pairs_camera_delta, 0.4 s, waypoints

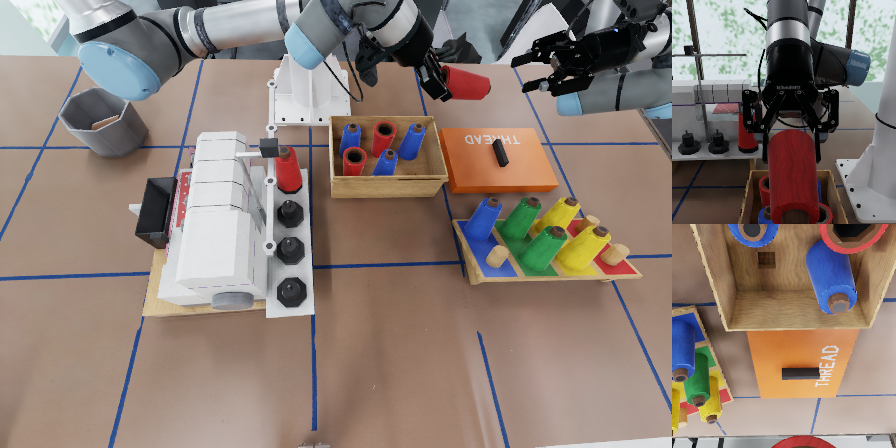R 227 -293 591, 70 27 66, -4 -91 41, 65. L 376 -306 571, -94 18 28, -4 -91 42, 72. Camera 705, 5 -42 -91

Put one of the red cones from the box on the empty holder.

R: position x=+0 y=+0 z=-1 rotation rx=+0.0 ry=-0.1 rz=+0.0 grip=-40 | L: position x=-70 y=+12 z=+27 rotation rx=-0.3 ry=-4.6 rz=+1.5
